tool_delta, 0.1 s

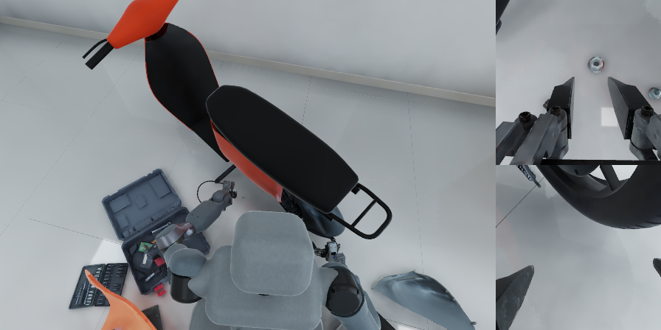R 404 1419 376, -14 59 80, 98 -1 18, 101. L -96 1470 689, 12 84 53, 98 0 -21, 29. Camera 1515, 0 86 52, 100 0 0

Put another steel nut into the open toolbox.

L506501504500500501501
